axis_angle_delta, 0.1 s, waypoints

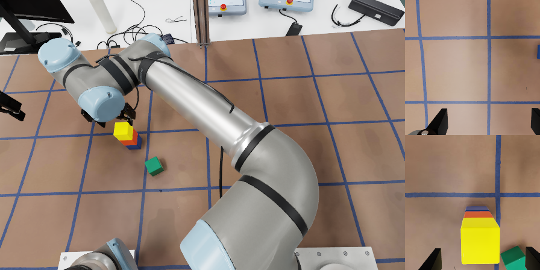R 503 288 171, 0 0 -100, 1 -100 0, 88. L 447 513 330, 0 1 -100, 1 -100 -1, 88. Camera 156 -21 808, 42 4 -91, -2 -100 -6

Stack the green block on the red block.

right position: 0.0 0.0 1.3; rotation: 0.01 -0.60 -0.80 0.8; gripper: 8.8
left position: 0.0 0.0 0.0; rotation: 0.62 -0.44 -0.65 0.2
